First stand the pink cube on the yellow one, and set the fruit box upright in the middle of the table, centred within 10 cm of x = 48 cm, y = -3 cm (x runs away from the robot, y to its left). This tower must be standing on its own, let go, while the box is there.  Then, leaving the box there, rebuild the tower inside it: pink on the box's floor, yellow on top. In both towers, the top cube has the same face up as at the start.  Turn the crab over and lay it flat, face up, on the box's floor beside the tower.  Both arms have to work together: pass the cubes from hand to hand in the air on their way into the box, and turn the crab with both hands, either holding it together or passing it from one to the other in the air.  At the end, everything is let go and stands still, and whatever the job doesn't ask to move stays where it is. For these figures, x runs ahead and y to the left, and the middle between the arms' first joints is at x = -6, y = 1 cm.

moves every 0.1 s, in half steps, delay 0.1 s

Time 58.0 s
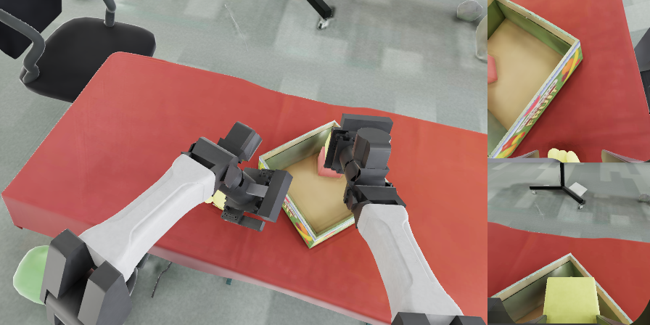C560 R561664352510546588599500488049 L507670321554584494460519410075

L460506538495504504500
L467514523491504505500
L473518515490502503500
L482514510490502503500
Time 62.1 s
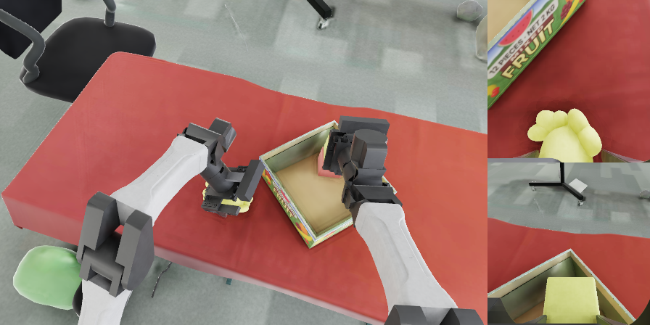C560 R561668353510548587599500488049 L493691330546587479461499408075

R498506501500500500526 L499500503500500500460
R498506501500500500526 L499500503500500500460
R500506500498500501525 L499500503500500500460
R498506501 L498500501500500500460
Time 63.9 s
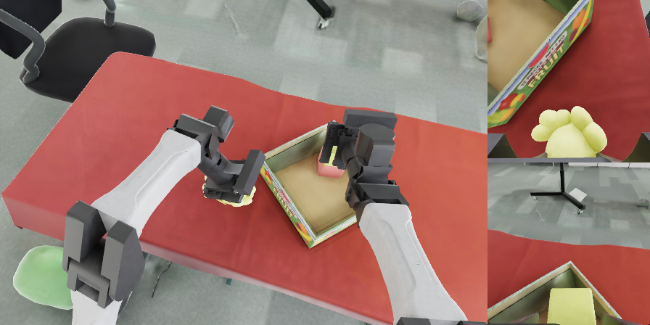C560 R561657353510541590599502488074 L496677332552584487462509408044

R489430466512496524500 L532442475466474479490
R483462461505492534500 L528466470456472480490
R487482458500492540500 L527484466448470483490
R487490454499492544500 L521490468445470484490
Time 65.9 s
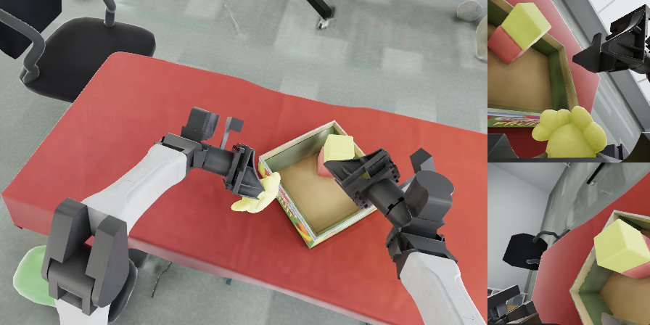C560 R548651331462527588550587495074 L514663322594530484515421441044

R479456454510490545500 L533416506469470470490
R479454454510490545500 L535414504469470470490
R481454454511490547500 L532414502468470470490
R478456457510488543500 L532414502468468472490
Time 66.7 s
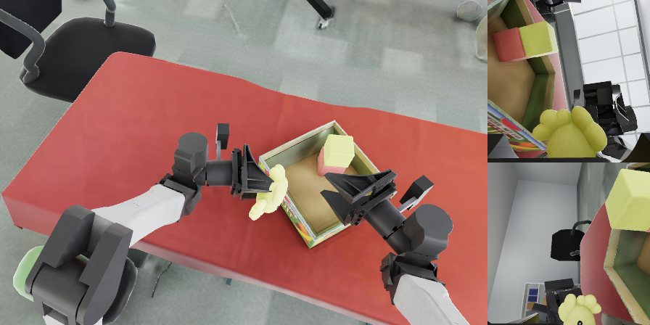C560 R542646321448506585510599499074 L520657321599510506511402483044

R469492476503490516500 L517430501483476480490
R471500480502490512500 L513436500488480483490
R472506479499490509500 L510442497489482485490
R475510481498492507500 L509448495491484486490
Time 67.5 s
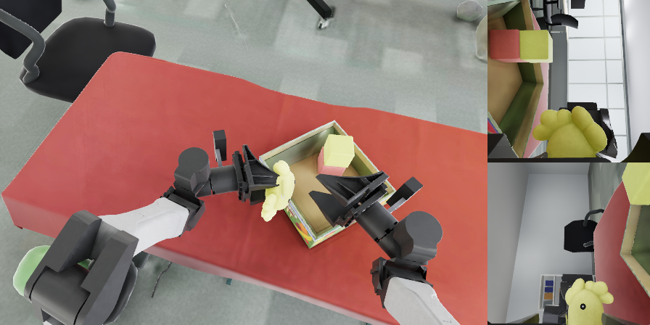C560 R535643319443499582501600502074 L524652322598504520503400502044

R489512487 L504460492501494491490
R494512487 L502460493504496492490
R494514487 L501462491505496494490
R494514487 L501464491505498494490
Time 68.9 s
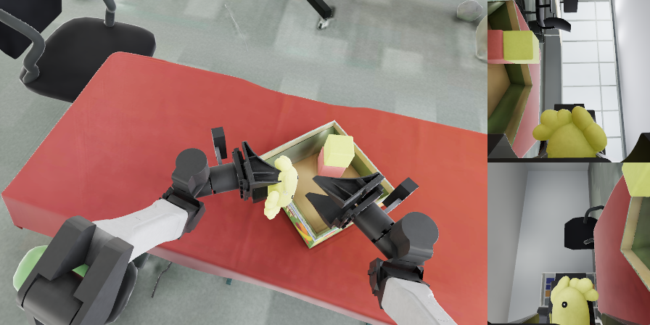C560 R534644319442499581500600501074 L524646321598499522499400500044

R497508490 L500506500
R497508490 L500506500
R497508490 L500506500
R497508490 L500506500
R498506492 L500504500
R498502494
hold
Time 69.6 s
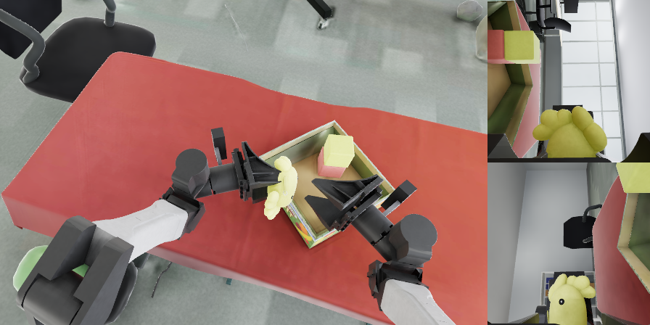C560 R534645318441500581499600500074 L524646321598499522499400501044

hold
hold
R491498497
R482498495502496499500
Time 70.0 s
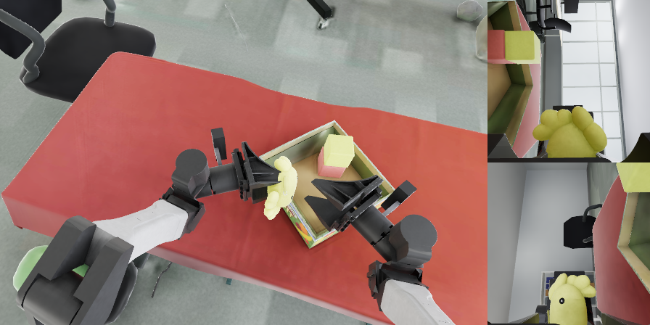C560 R534645317441500581499600500074 L524646321598499522499400501044

R462496493502492499500
R444492490502488499500
R434492490502486499500
R431492488502484499500
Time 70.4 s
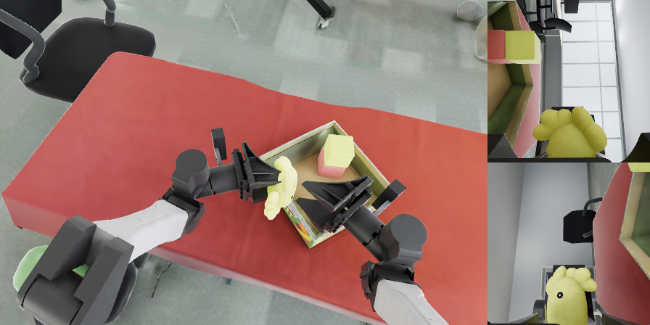C560 R527645316437500578499600500074 L524646321598500522499400501044

R449492491502488499500
R465492494502492499500
R485492499
R496492501
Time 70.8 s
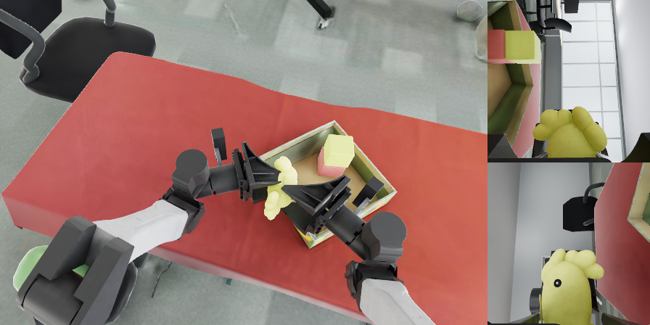C560 R518645314431500573499600500074 L524646321598500522499400501044

R501492502502502499460
R501492502502502499460
R501492502502502499460
R501496502502502499460
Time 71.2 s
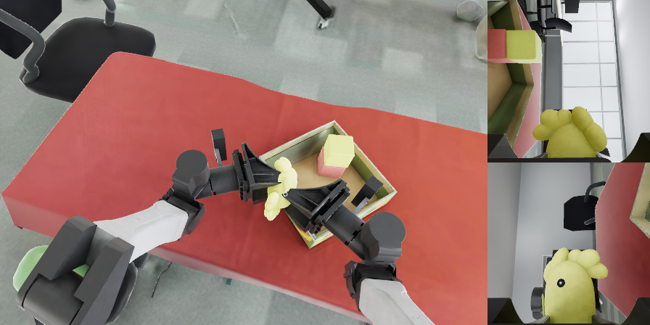C560 R518645314431499573499600500041 L524647321598500522500400501044

R501496502501502497461
R501496502501500497461
hold
L501496502500500500532
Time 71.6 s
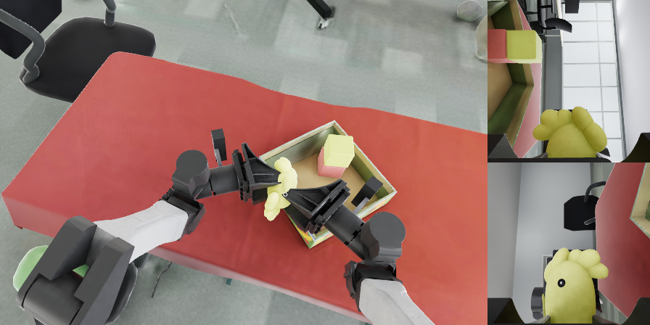C560 R518645314431499573499600500040 L524647321598500522500400501044

R501496502 L501498502500500500532
R501496502 L501498502500500500530
R501496502 L501498502500500500510
R501494502
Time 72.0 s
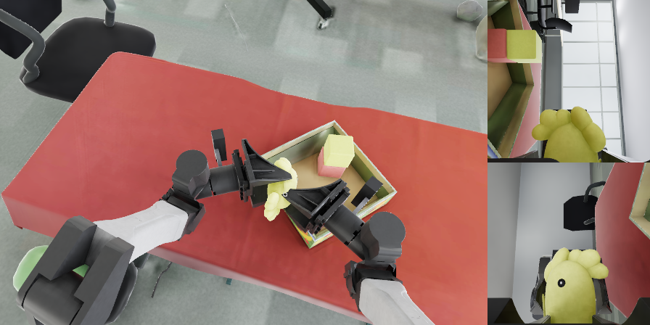C560 R518645314431499573499600500040 L524647321598500522499400502076

R501494502
R501494502
R501494502 L493498511502496499500
R501494502 L485498518
R501494502 L465496534502488499500
R501492502 L449494550502484499500
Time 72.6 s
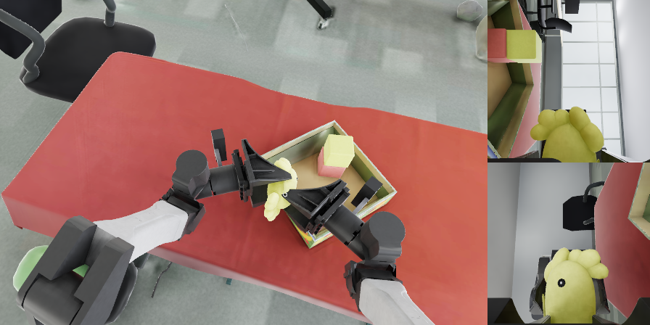C560 R518646314431500573499600499040 L524647321597500523499400502075

R507492502 L432482562502480499500
R512492505503502497490 L428468563502478499500
R514492506 L441462550501482502500
R519494508505500490490 L444452543501484502500
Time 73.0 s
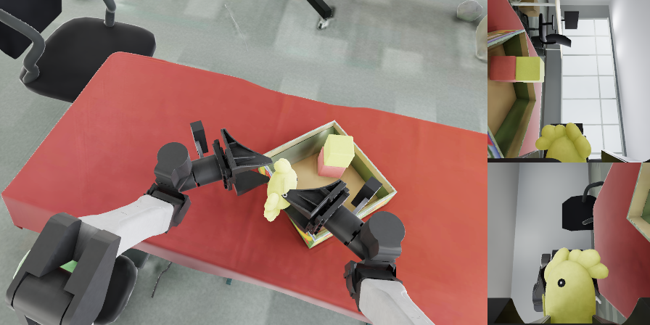C560 R518646314431501573500600499040 L514645330595499533499400501075

R528494510507500483490 L442448544501484502500
R531492511507500481490 L444456541499484503500
R531498511508496472490 L435482546497482503500
R528500510510490465490 L432504549496482501500
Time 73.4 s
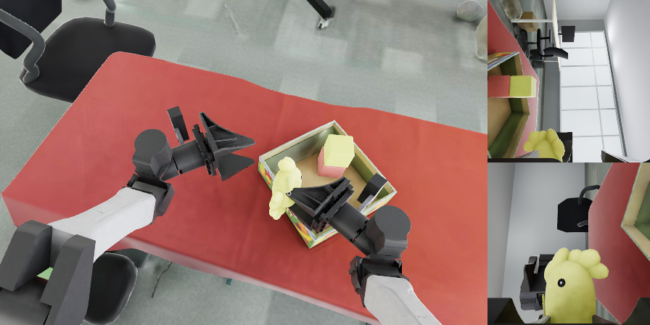C560 R521647316432505573507600500040 L505637337591498541498400499075

R523498507509488468490 L444516541494486502500
R525504505509486462490 L448538540494486502500
R526512502509484455490 L451558539494486502500
R518510498506488467490 L467558527494490502500
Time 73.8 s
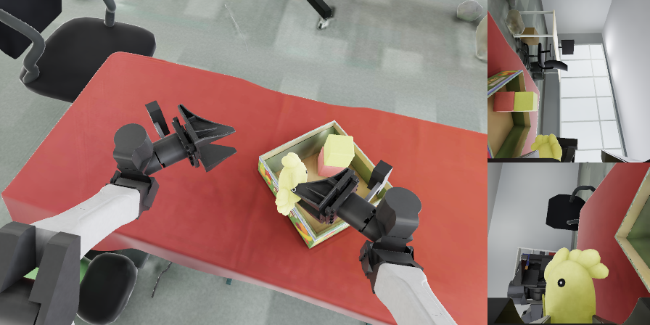C560 R525648318430513570524597505040 L496637343588497548498400498075

R523514499507486462490 L472566524492492502500
R525522498506486458490 L478564517492494502500
R531520505508484451490 L485552511494496502500
R534526508508482447490 L488546508494498502500
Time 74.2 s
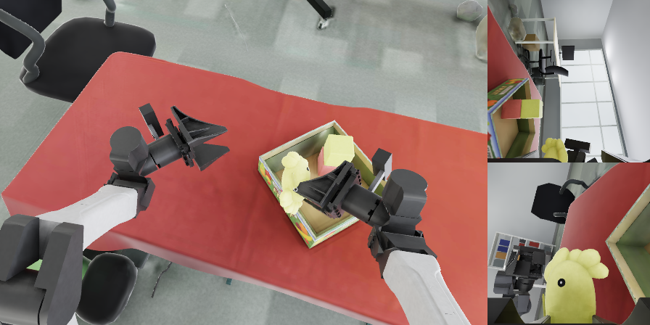C560 R527649319429524566542590512040 L492641346586497551498400498075

R538542507503484444490 L491538505494498502500
R540562506499484444490 L493536504494498502500
R540572502494486443490 L493536504492498502500
R539570502494486443490 L493538504492498502500
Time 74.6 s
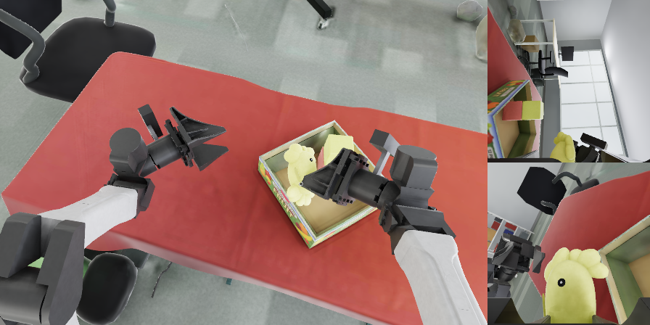C560 R531648322431537563562574524040 L492641346586497552498400497075

R539564502496486442490 L493538504490498503500
R539556504500484441490 L493538504490498503500
R535554506501484443490 L493538504490498503500
R535552506501484443490 L493540504490498503500
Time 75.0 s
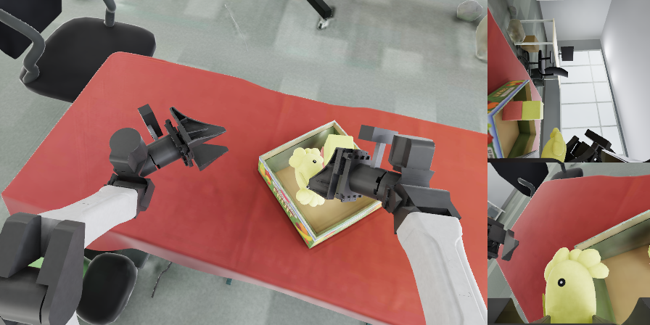C560 R537653324440553559578554530040 L492641346586497552498400497075

R538552507501484443490 L493540504490498503500
R540552508502484441490 L493536504492498502500
R542548512504484440490 L495532504492498502500
R542546512504484440490 L495530504494498502500
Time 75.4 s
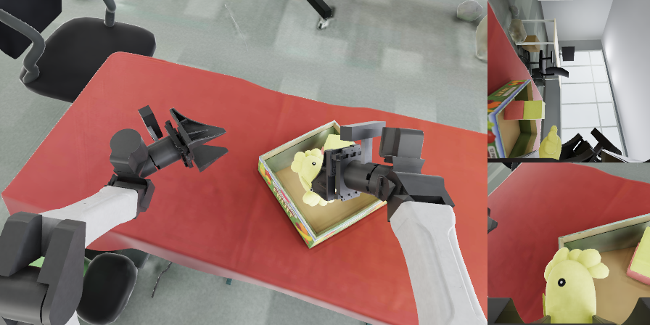C560 R541657325451566557587531539040 L492642346586497552498400498075

R540546514505484442490 L495530504494498502500
R543546516503486442490 L495530504494498502500
R540560514499488450490 L495528504494498502500
R536568516495490459490 L495528506494498502500
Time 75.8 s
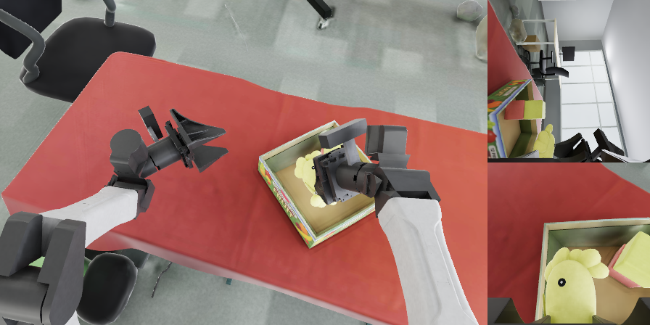C560 R545661326465576555588506547040 L492643346586498552498400498075

R529562512493494473490 L495524504
R521560508492496482490 L495518504
R514554506492498488490 L495516504
R510550505491498492490 L495514504
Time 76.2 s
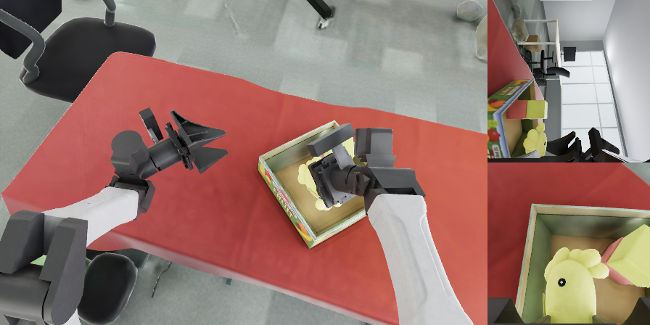C560 R549668327474581552586495551040 L492644346585498552498400500075

R506550505492500494490 L497516503
R504548505491500497490 L497514503
R502538506493500498490 L497514503
R502534506493500498490 L497514503
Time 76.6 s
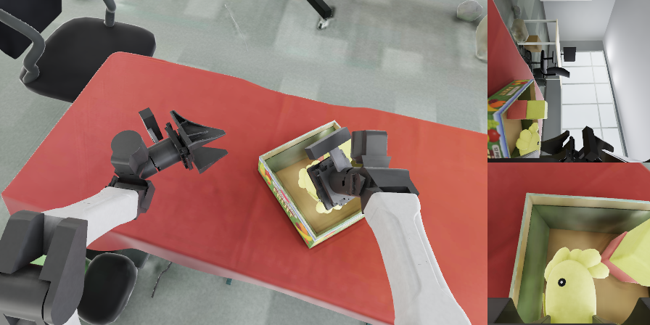C560 R550673327475583550586495551040 L491644346585498552498400500075

R502532506 L497514503
R502532506 L497516503
R502530506495500497490 L497514503
R502530506 L496512501
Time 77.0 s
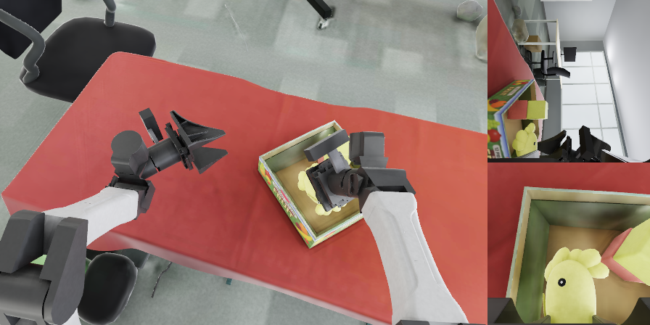C560 R550675326475584548586496551040 L491645347585499552498400500075

R502528506 L498508501
R500522506 L498506501
R500516506 L500506500
R500514506 L500506500
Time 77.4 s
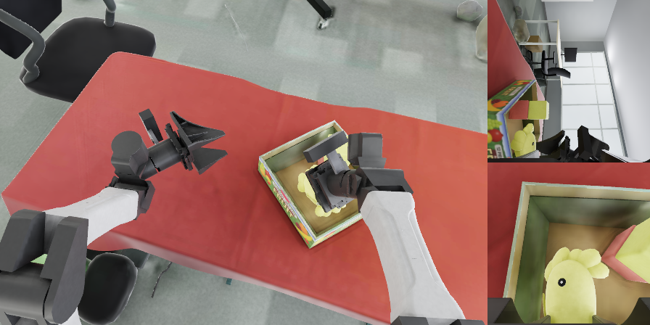C560 R550676326475585547586496552040 L491646347585499552498400501075

R501514508 L498506501
R502514508 L500506500
R502514508 L500506500
R502516506 L500506500
R502516506 L500506500
R502516506 L500506500
R502516506 L500506500
R500516506 L500506500
R500514506
R500510506
R499504504
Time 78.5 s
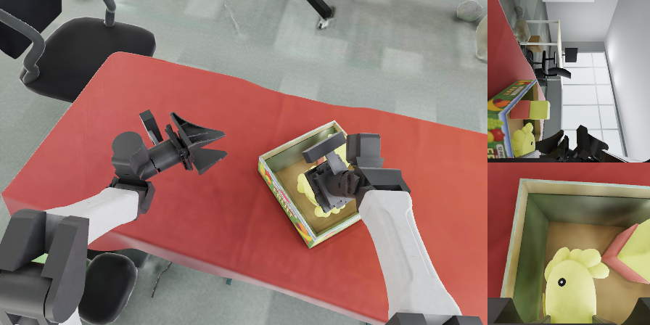C560 R550678326476585546586497552040 L491646347585500552499400501075

R502500506
R501500504
R501500504
R501502504
R501502504
R501500504
R501500504
R499502504
R499502504
R501506504
R501512504
R501524502496500501490
R502538499494500500490
R504550499490500501490
R504552499490502501490
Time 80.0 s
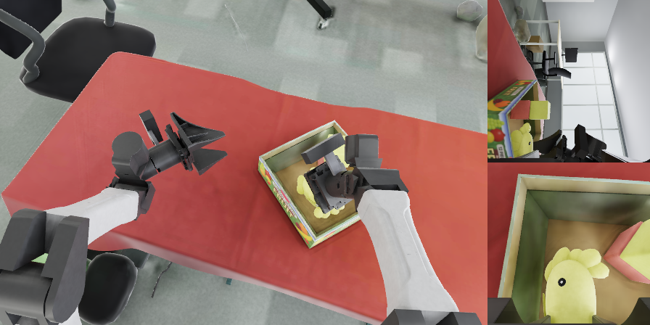C560 R550681326476586544586498552040 L491646347585500552499400501075

R504542499492502501490
R504526501
R505512503
R505508503
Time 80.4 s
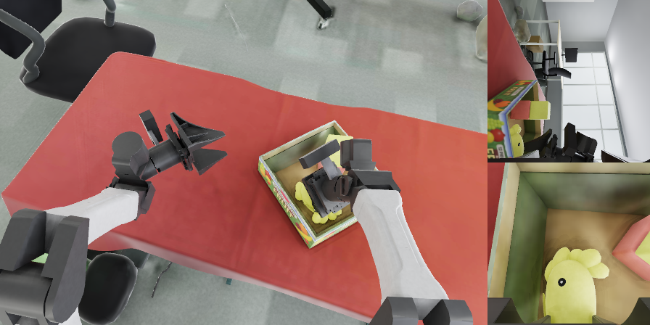C560 R550686326475588540585500552040 L491646347585500552499400501075

R505508503
R505508503
R503508503500502500531
R505508503500502500531
R503508503500502500530
R503508503500502500510
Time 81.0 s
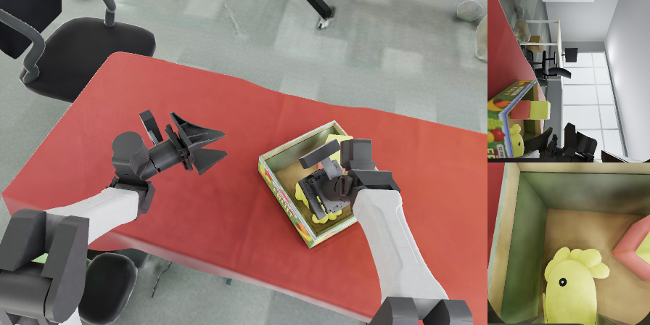C560 R550686326475588540586500552066 L491646347585500552499400501075

R503508503
R503508503
R503508503
R503508503
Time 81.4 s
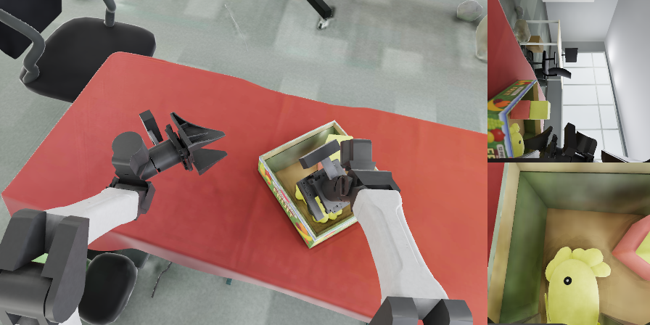C560 R550687325476588540586500552070 L491646347585500552499400501075

R503504503
R501492504503500501500
R501480504504500501500
R499456504511500501500
